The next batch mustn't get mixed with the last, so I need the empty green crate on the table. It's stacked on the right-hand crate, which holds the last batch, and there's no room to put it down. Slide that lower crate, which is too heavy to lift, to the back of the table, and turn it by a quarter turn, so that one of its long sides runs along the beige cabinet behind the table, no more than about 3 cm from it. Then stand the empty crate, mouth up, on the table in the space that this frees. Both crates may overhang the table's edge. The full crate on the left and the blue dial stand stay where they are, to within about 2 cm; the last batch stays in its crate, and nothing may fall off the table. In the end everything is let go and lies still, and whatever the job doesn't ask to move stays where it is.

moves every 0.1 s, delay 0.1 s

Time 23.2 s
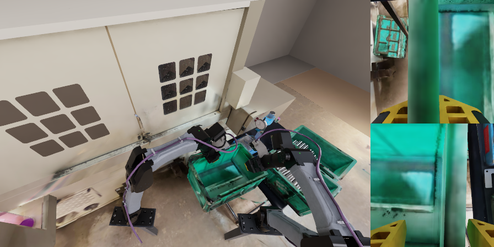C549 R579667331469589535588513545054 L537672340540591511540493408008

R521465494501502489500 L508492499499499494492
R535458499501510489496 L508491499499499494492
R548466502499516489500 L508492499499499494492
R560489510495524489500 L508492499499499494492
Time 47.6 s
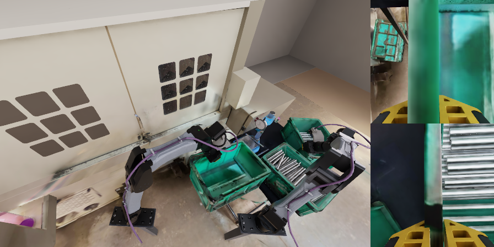C549 R675685367504585552600499494008 L538670340544589510541491409008

R492397590542509482492
R491396591542510482493
R489397592542511484492
R487398592542511485492
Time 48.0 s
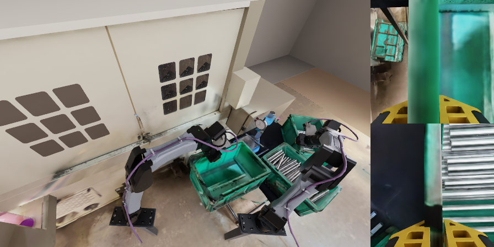C549 R670684377512585551597500477008 L538670340544589510541491409008

R486400592542512486492
R485402593541512487492
R485401595542512488493
R485400598543512489493
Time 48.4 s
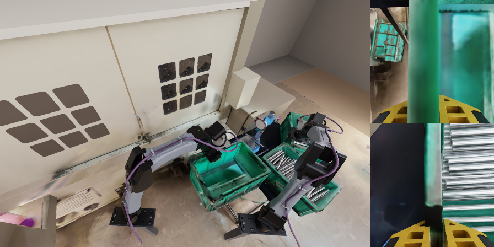C549 R663684386520585548592500461008 L538670340544589510541491409008

R491444566526507492493
R495488533509501497493
R499506506499499499493
R501523487489501502492
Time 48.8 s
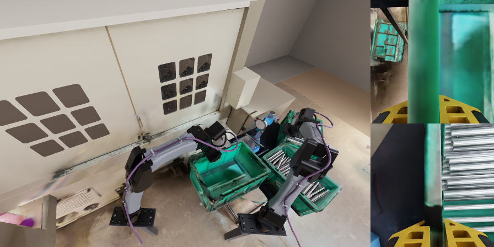C549 R660684392525585546587500452008 L538670340544589510541491409008

R501522488490502502528
R501521490491501502528
R501518493493501501522
R505513500496501498500
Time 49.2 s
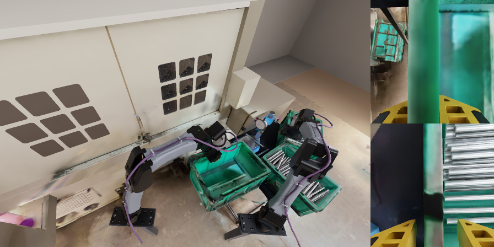C549 R658686389522588541588501452035 L538670340544589510541491409008

R506512503497501497500
R507511504498501497500
R508511504498501497500
R508484503502502495500
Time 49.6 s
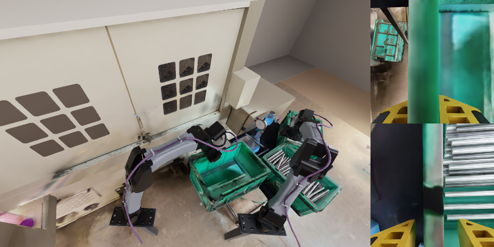C549 R657686388521589540588501452035 L538670340544589510541491409008

R507457502505501494500
R514446492505501494514
R521440481505500494514
R537449470504499495508
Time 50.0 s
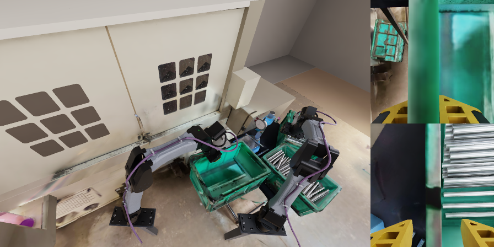C549 R659677387522588542588500452049 L538670340544589510541491409008

R551461463503499496500
R558475462502498497500
R557485464501496497500
R550493470501494498500
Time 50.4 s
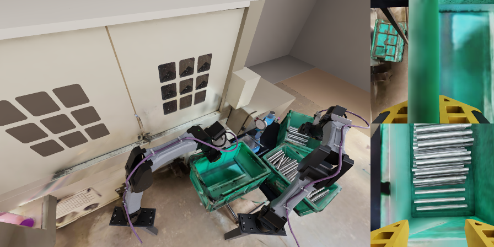C549 R674665375525586544586500450049 L538670340544589510541491409008

R547503475501494498500
R541515480499495500500
R538520482498496501500
R533518487499497500500
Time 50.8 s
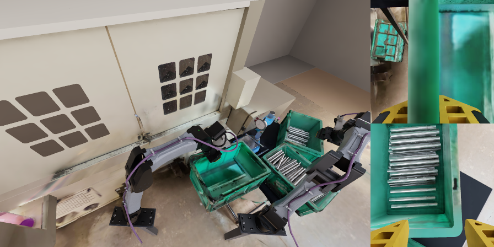C549 R688661364527585546587500451049 L538670340544589510541491409008

R529515490
R520513496
R514512502
R509513504
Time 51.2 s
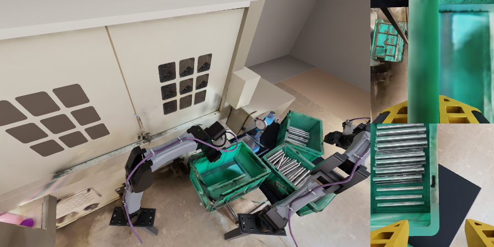C549 R695662359526585547587500452049 L538670340544589510541491409008

R507514505
R508513505
R509513505
R509513505
R509513505
R509513505
R509513505
R509513505
R509513505
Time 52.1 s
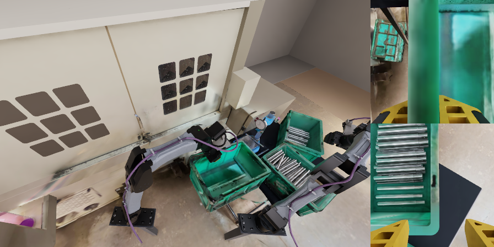C549 R695662359525585547588500453049 L538670340544589510541491409008

R508512504
R507506504
R506499503
R506497503
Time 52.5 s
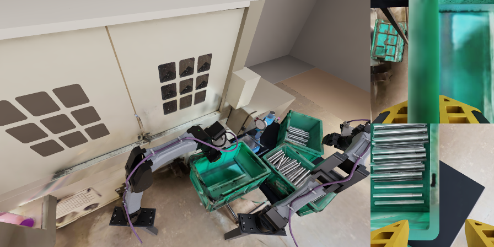C549 R695666360523586545588501453049 L538670340544589510541491409008

R506497503
R506497503
R506497503
R506497503
R506497503
R506497503
R505498502
R504499501
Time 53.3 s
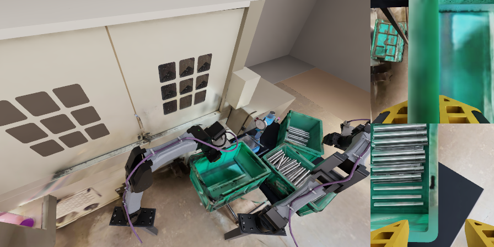C549 R696666360524585546588500453049 L538670340544589510541491409008

R503499500
R502500500
hold
R502500500
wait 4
R506518507499501500491
R509536515499500500491
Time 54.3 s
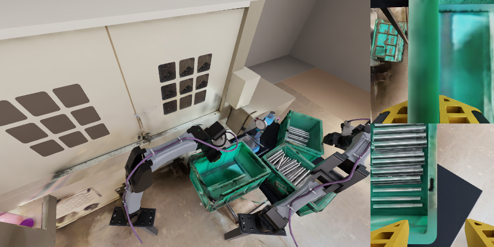C549 R697666361525585547588499453048 L538670340544589510541491409008

R511552519499500501492
R509563519498500502500
R507560518
R505553519499499500500
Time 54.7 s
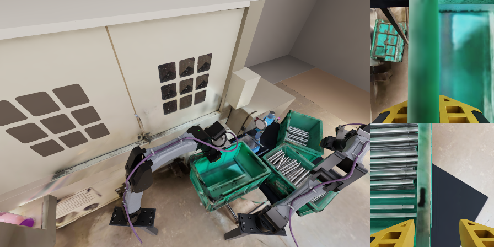C549 R701678364524585546588500453038 L538670340544589510541491409008

R500500500500500500500
R500500500500500500500
R494502495497500503500
R492502498497499503500
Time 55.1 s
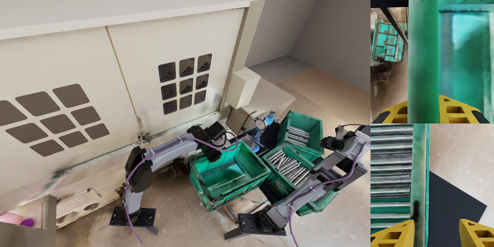C549 R703679366527583549589499454038 L538670340544589510541491409008

R492502498497500503500
R492504498497500503500
R491506497497500503500
R493506497498500503500
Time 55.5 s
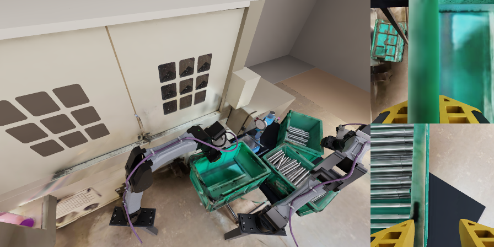C549 R704678366527582549589498454038 L538670340544589510541491409008

R497504499499500501500
R499504499
R499504499
R499504499
R499504500
R499503500
R499502499
R498501499
hold
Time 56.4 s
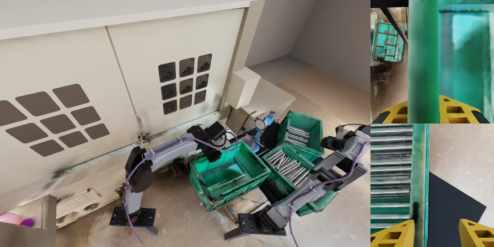C549 R704679366527583549589498454038 L538670340544589510541491409008

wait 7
R495497501500500500508
R491493503500500500507
R486494506497502502500
R482495507494504504500
R484494506494504504500
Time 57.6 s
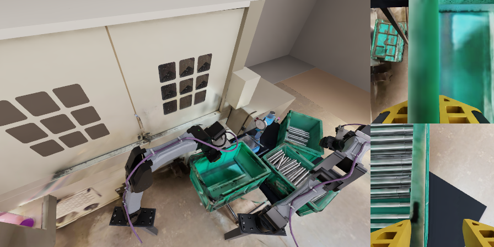C549 R703679366527583549589499454045 L538670340544589510541491409008

R488497505495503503500
R492506499495503504500
R495513495494504504500
R496511496495504503500
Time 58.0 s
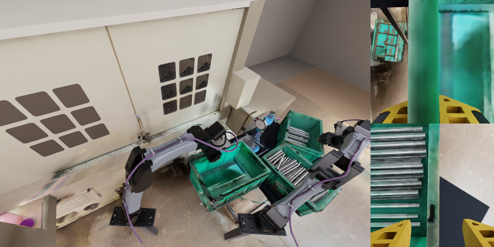C549 R700675368526584548589499454045 L538670340544589510541491409008

R497507497496504502500
R497506498497503502500
R497506498497503502500
R497506498497503502500
R497506498497503502500
R497506498497503502500
R497506498497503502500
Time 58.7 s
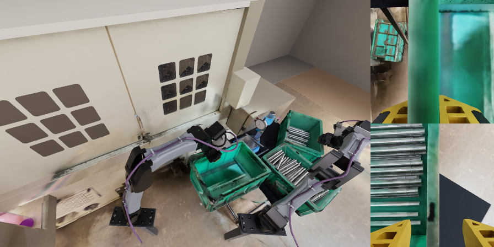C549 R700676368526584547588499453045 L538670340544589510541491409008

R497506498497503502500
R497505500497502501500
R498504501
R498503501
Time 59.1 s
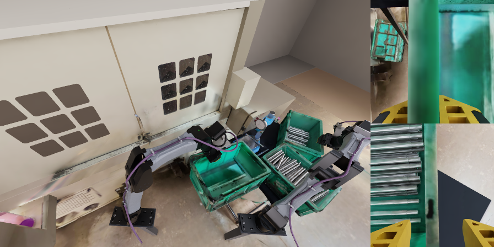C549 R700677367526586545587499451045 L538670340544589510541491409008

R498501502
hold
R499500502
R499499502
R499499502
R499499502
R499499502
R499499502
R499499502
